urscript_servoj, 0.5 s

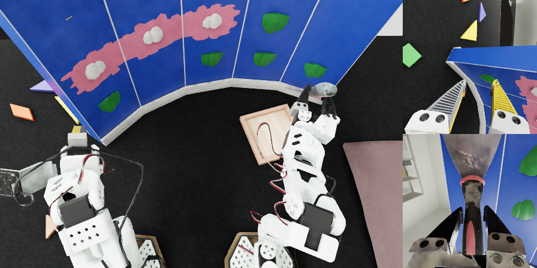R joints 22 -11 61 -49 94, 264 -217 158, 92 -38 -2, 38 92 0, 21. L joints -28 -75 53 61 -17, 166 181 164, 73 30 -62, 67 -10 74, 28. Camera -12 3 573, 42 -3 -91, -1 -100 2
servoj([0.3820, -0.1956, 1.0671, -0.8467, 1.6320]) # right
rq_move(207) # right
servoj([-0.4951, -1.3138, 0.9191, 1.0723, -0.3026]) # left
rq_move(190) # left

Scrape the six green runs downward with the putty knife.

servoj([0.2072, -0.8665, 0.7777, 0.0462, 1.6244]) # right
rq_move(255) # right
